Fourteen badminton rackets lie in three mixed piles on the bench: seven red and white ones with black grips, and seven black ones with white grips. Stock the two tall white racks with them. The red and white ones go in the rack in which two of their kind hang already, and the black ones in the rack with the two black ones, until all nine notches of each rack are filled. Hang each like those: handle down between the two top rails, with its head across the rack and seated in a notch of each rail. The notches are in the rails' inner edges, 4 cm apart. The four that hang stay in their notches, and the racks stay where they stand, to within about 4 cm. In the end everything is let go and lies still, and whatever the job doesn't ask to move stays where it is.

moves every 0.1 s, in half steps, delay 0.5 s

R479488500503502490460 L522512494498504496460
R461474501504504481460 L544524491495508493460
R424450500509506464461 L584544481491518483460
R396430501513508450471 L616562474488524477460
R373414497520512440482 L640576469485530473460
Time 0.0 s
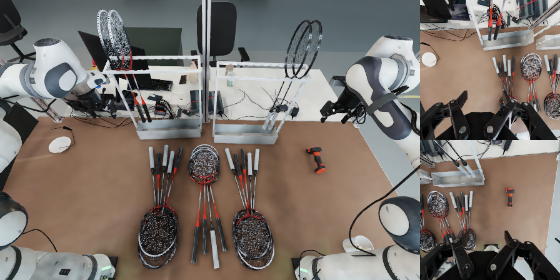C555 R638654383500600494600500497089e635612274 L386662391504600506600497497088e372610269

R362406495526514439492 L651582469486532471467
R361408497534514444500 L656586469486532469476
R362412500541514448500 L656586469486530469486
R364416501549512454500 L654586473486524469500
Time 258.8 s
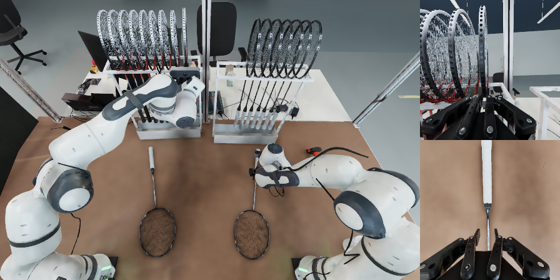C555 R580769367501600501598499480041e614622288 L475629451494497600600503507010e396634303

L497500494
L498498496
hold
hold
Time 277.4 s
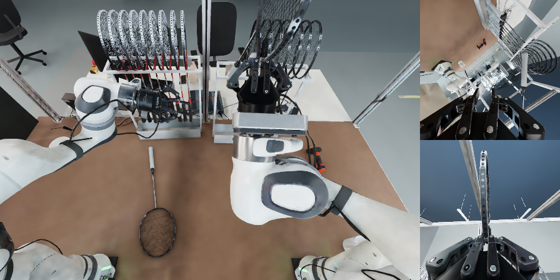C555 R528544344504434575600503498011e630608239 L483626371596527500517440578035e376608259

R493480500506494494490 L484524484498504508500
R494480499506494494490 L484522484499504506500
R494482499506494494490 L484522484499504506500
R499486502506496494490 L487518486499502506500
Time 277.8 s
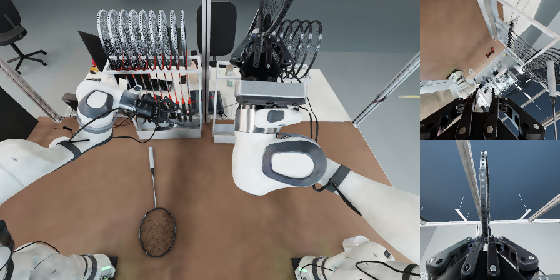C555 R529539356505433574600503496011e627608245 L479640370592539498527440575035e376608259

R502492504 L491512488
R503498502 L497504489
L499498490
R502500497 L500496493
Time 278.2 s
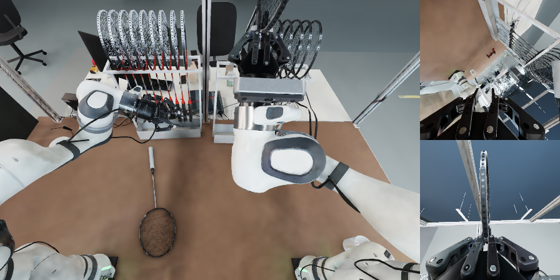C555 R527538356503433574600502498010e626608246 L478641370592540497529440575035e375609259

R503500495 L500496496
R502502497
R502502497
R502502497
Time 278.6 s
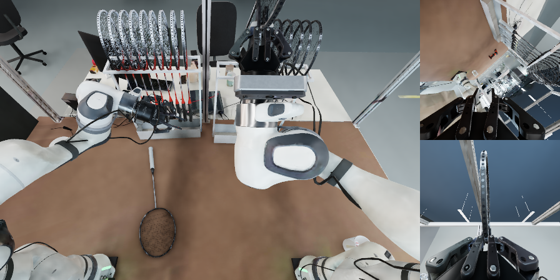C555 R527537357501432573600499498010e626608246 L477643369591542496531441575035e375608259

R501504498 L500502504
R501504498 L500500504
R501504498 L501500503
R501504498
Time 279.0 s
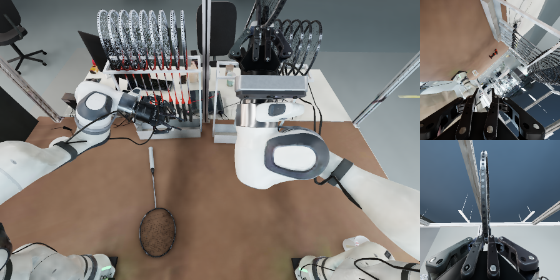C555 R527536356501431573600500499010e626608246 L477643368591542496531441575035e375608258

hold
hold
hold
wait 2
R501518514 L494518503501500505506
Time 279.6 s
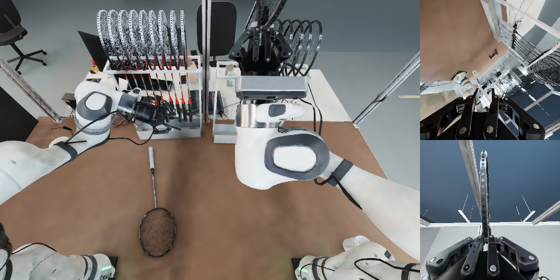C555 R527537356501431573600500499010e626608246 L477643368591542496531441575035e375608258

R502536529499500502490 L485536503503502511506
R502560552495500501490 L468568503504504521505
R501574570492500502490 L454592504505506528500
R501578591489500503490 L442614504505508535500
R499576607485502503490 L435628504508510539500
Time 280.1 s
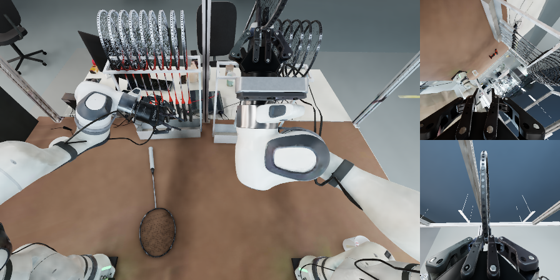C555 R527537356501431573600500499010e626608246 L477643368590542496531442575035e375608258

R498570625480502502490 L432636502509512540500
R494566639476500502490 L432640502509514540500
R493560650473500503490 L434642503510518538500
R491556656470500504490 L434642503510520538500
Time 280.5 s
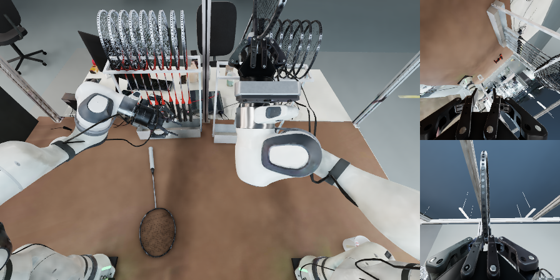C555 R528546363500434575600500500010e626608247 L472653367585553495539444573041e375608258

R490560655468500504490 L434640503509522537500
R488566654466500503490 L434640503510524535500
R490576646467500502490 L431640504508526534500
R492582638465502501490 L429640503507528532500
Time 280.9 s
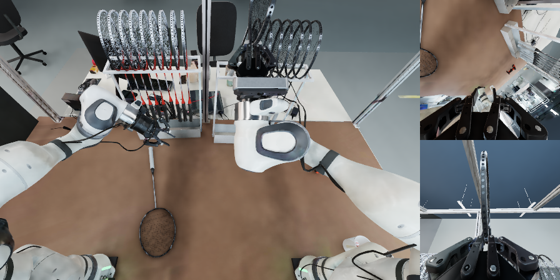C555 R530558380500441580600500499010e623609254 L461673367570571493555453569041e375609259

R496594629466502499490 L426640504507530532500
R499600619466502499490 L426638504505532531500
R502606609467500497490 L425638503504532530500
R503610603467500497490 L423636502504534530500
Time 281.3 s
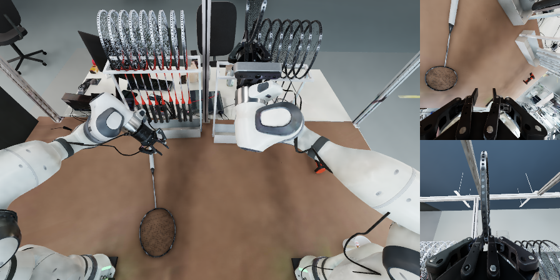C555 R532568402501453588600501500010e619611264 L450694367553584489570464562041e376609263

R505610593467500497490 L426636501502534529500
R504610585469500498490 L427636500501534526500
R500608569471500498490 L439634498501530522500
R497606558474500497490 L447636495501526519500
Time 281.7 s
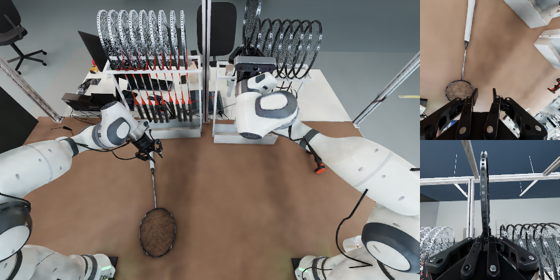C555 R535583420501468595600502499010e616614274 L437714366534593486583477551041e378611269

R495602545477498496490 L459634491501522514500
R494600538479498497490 L468632488500518512500
R493592528481500496490 L480624486499514506500
R492584518485500498490 L490616485498512503500
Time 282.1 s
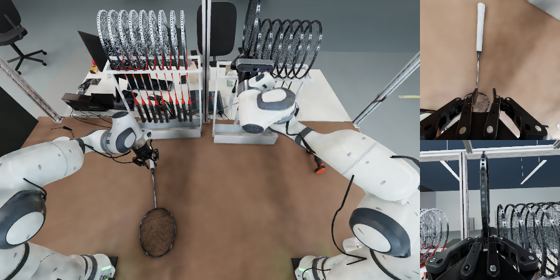C555 R539601433502482598600502499010e615617280 L426734366516597483592491538041e380614276

R490570510489500499490 L495596488499510502500
R488560505491500500490 L499578490499508502500
R488540500 L499548495
R488524500 L497526498
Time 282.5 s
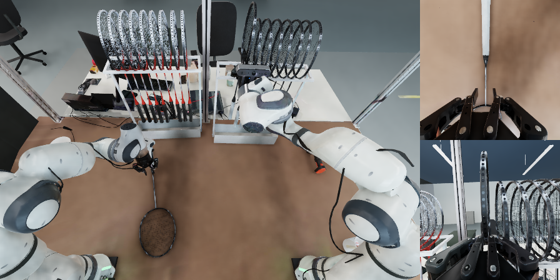C555 R541616440501492600600502499010e615619285 L419753365506598483596499529041e383617284

R487512499 L497512501
R487506499 L496506502
R487506499 L497506501
R487506499 L497506501
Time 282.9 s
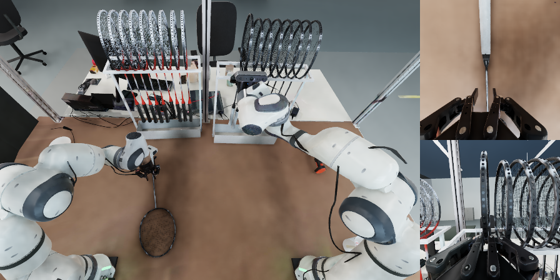C555 R541626441502497600600501499010e614620286 L419767362504598482596501527041e385622291

R487506499 L497506501
R488506500 L497506501
R492504502 L497506501
R496502502
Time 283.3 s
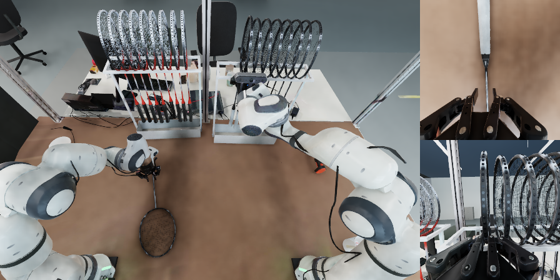C555 R541627441502497600600501498010e614620286 L419768362504598482597501526041e385622292

R500500504
R502496504
R501496503
R501496503
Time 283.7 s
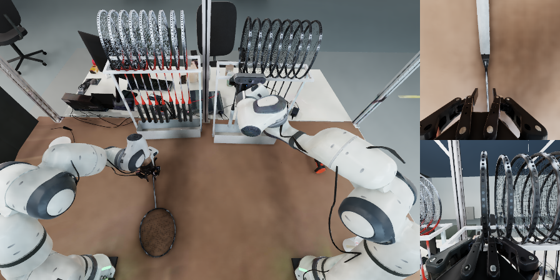C555 R540628441501498600600501499010e614621286 L418769362504598482597501525041e385623292

hold
hold
hold
hold
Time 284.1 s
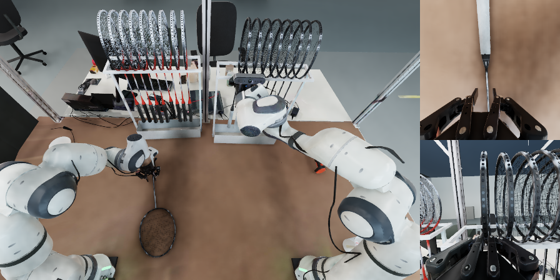C555 R540628441501498600600502499010e614621286 L418769362504598482597501524041e385623293

hold
R500500500500500500518 L503506499506498501500
R500500500500500500518 L505516496514498503500
R500500488500500500518 L506528490519498504500
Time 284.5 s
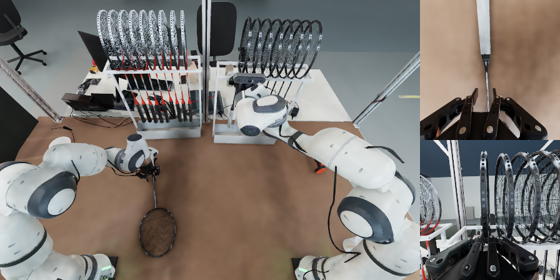C555 R540628441501498600600501499010e613621287 L418769362504598482597501524041e385623293

R500502479500500500508 L506536481519496506500
R502504464 L505540475515496506500
R504504452 L503542479513496505500
R509504432 L498540483509496505500
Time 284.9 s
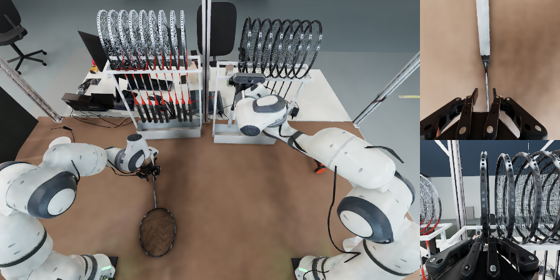C555 R540628441501498600600501499015e613621287 L418769363504599484597500524041e385623293

R514506416 L495536488504496505500
R515506401 L493526492502496504500
R517506390501504505500 L493514496502494504500
R514506383502506508518 L493506496502494504500
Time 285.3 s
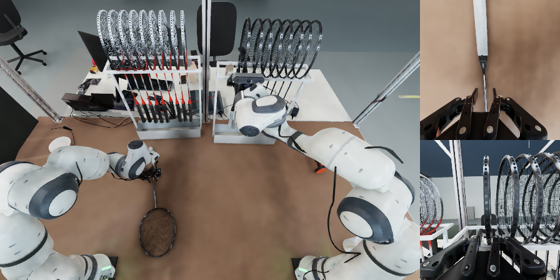C555 R538627440500498600600501500029e613620286 L419774363502600493597499524041e387623293

R510506381504506509518 L493502496
R501504381506508513515 L494502494501496503460
R497502385510510515506 L494502494501496503460
R490498388512512516500 L497502494501498503463
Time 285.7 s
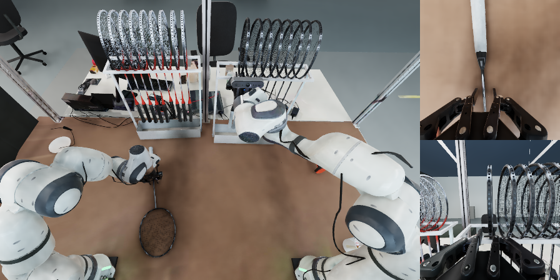C555 R537627432500498600600499500029e615617280 L420779361502600495597499524041e388625294

R485494393512514519500 L497498489501498503472
R483490396515512518500 L497500489499498502482
R483486401518512517500 L495494488499498502492
R487484403517508514500 L495468488499498502493
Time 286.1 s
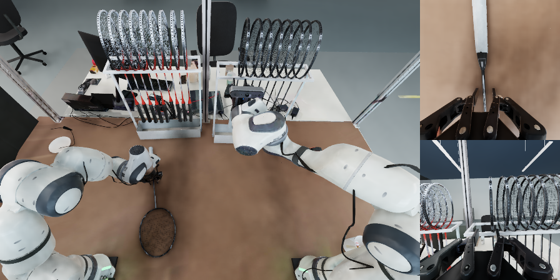C555 R535625418503495600600503497047e617613271 L419779362502600495597500525033e388625295

R489480402518506513500 L495442488499498502493
R497476401519504506500 L500390488497498498493
R500472399520502502500 L503346486493498496493
R503468398522498499500 L519310483486494485493
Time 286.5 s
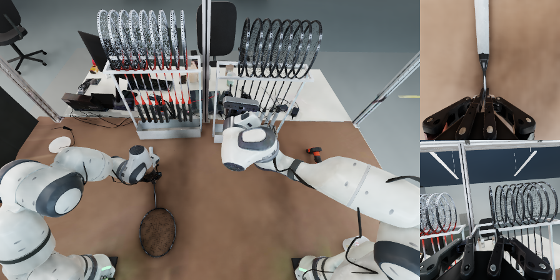C555 R530623404510490599599509491047e616612265 L419779362501600496597500525008e388625294

R506464397523496497500 L535292483479490476493
R507462398525494493500 L556292483469488462493
R507460396527492490500 L571302485462488450493
R507460396527490490500 L587312490457488443493
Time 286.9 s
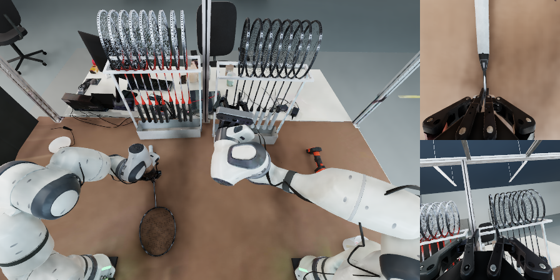C555 R526620392515483597598513487047e616611262 L419774363501600496597500525008e387622291

R505460395526490487500 L595320495455488437493
R503460394526488487500 L603324501454488435493
R503460394526488487500 L605322505454490435493
R502462391524486486500 L605322514459490435493
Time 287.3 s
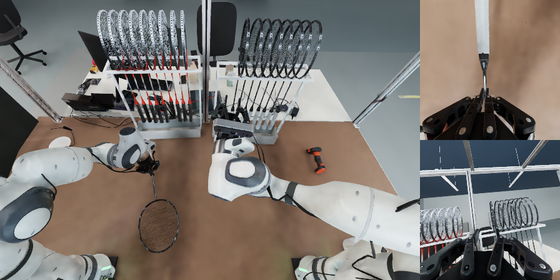C555 R524615379515476596598512488047e618610256 L425746362513598487594492533008e381614278

R502464391524484486500 L605322521462490434493
R502464391525482484500 L603322529463490435493
R502466391525482484500 L602318531465490436493
R500470392522478485500 L599316536468492438493
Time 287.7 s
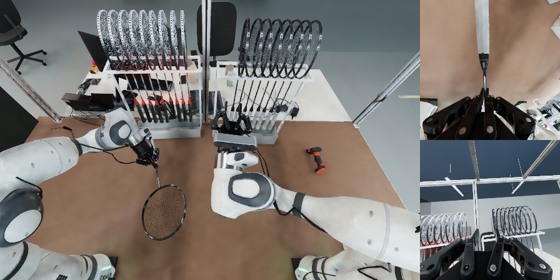C555 R523610366510467594599508492047e623609250 L437720361542586470585475546008e378613276

R498474391521476484500 L596312538470492439493
R494476390519472483500 L591310543472492440493
R494478390519472483500 L587308545475492439493
R494478393519470483500 L584308546478490441493
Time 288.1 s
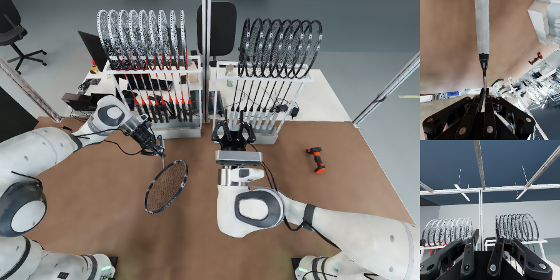C555 R522605353503460591600504499047e628608243 L451695363568562461571460558008e377615280

R491478396517468482500 L583306545478490441493
R483468412517468482500 L587308538482486446493
R479458428517470482500 L593312535485482450493
R478456467515476486500 L605322530492472461493
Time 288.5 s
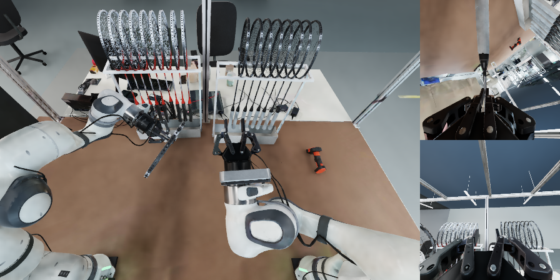C555 R520601339492453588600499508047e636609235 L465670369585535460553451569008e376617284

R475460495511482488500 L618330524496462470493
R473468515508486491500 L625346507501454482493
R471474523507488492500 L625358491502450492493
R469482522506490494500 L599386480503458499493
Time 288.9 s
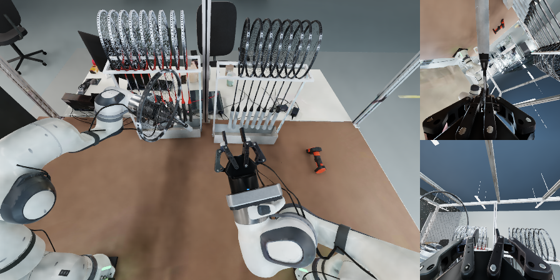C555 R517595326478449583597492521047e644611229 L479645375594508466533447578008e377618287

R470490520503492495500 L572414479503464502493
R472496512503492495500 L533446487503478499493
R476500505503492495500 L507468495499488497493
R481502501505494496500 L495484501499494495493
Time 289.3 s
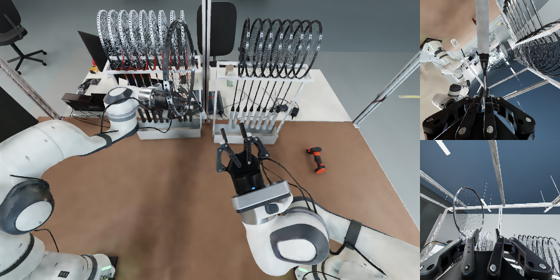C555 R516588325470447579595487527047e646611228 L497624380599495485510446584008e381616282

R485504498505494496500 L492488502499496495493
R486504497505494496500 L494486499
R486502497505494496500 L493482496
R489504499505494496500 L493484496
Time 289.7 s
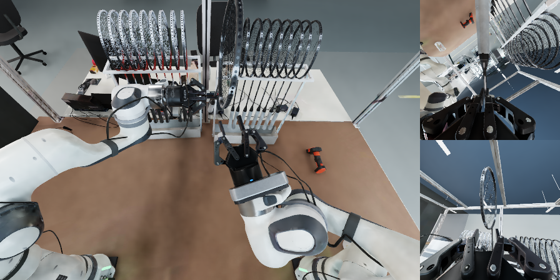C555 R514586328470447579595487528047e645610230 L510613377600498501498444583008e384613274

R494502499 L494488494
R497502498 L497492494
R498502496 L500498493
R499502495 L501500494
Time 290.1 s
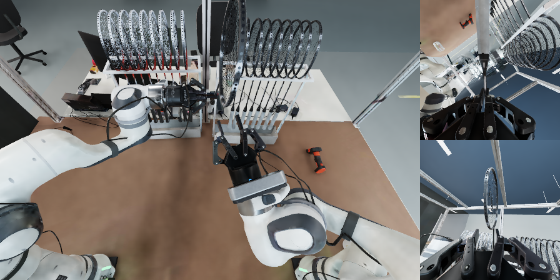C555 R513586328469446578595486528047e644610230 L510613378600497503496445583008e384613273

R500500496 L502502497
hold
hold
hold
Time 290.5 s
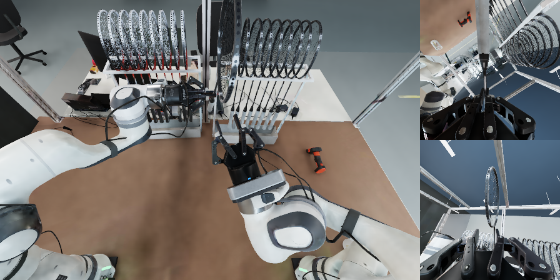C555 R512586328466446577594484530047e644610230 L509611378600495504494445583008e383613272

hold
R499492506499508506500
R498484512497516510500
R492470523496528519500
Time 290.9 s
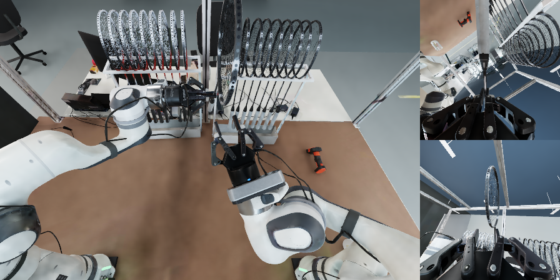C555 R512586328466446577594484530047e643610230 L509611378600496504495445583008e383612272

R486464533493540524500
R480460551492542523500
R475460568488542521500
R480464576488532514500
R485470574489524507500
R493484553489516503500
R498494531491514500500
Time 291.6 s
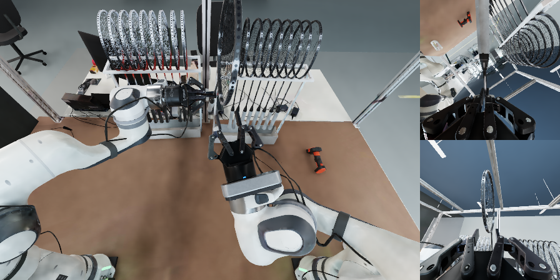C555 R512581329479442579598493521047e638609233 L509611378600496504495445583008e383612272

R502502513492510498460
R503508506492510498460
R504510505492510498460
R504510505492510498467
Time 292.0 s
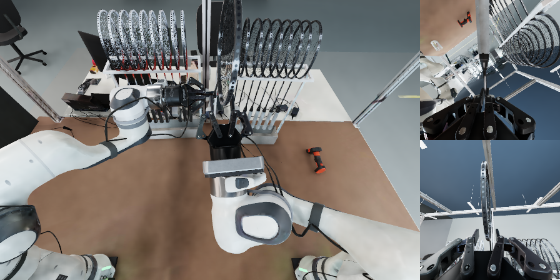C555 R509574337493443582599502510047e628608241 L509611378600496504495445583008e383612272

R502508501495508497477
R500506500497506498487
R500506500498504499490 L497500501500500500527
R500506500498502499490 L493500500500500500527
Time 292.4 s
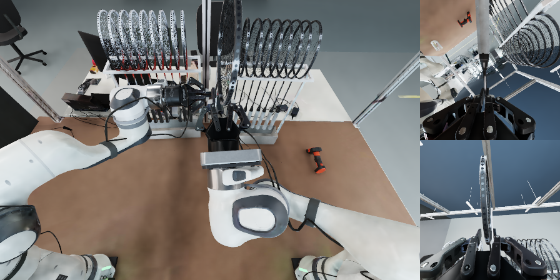C555 R509573340494443582600502509028e626608243 L509611378600496504495445583008e383612272

R509486496503502499490 L467500502500500500526
R521460491509502500490 L443502500500500500517
R544422484515502502490 L404506494500502500507
R561390477521502500490 L373512488
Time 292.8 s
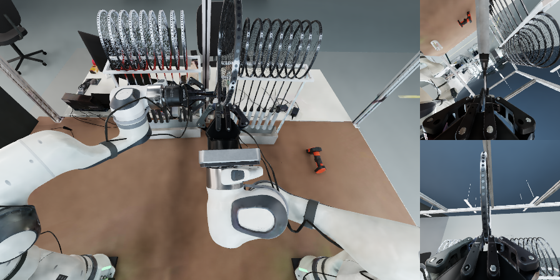C555 R509574340496445584600502505011e626608244 L509611377600496503495445583008e383612272

R576362479526504499490 L355518484501500503540
R582348485530504496490 L351520479500498504540
R572354516526500494490 L374520474500498504540
R561364546525500493490 L399518472500498504540
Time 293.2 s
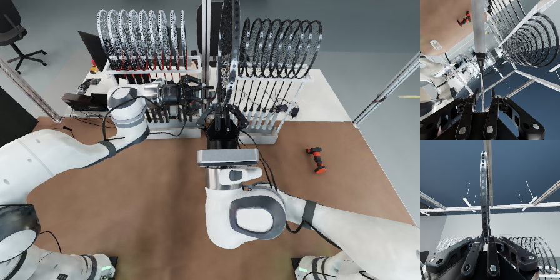C555 R510573340498446584600501503011e626608244 L505610379600494503494445583035e382612271

R541392577518498492490 L440518472500500504537
R526414596513498494490 L468518475500500504528
R505442588508496493490 L488518477500500504519
R492458574507494495490 L493516480499502502510
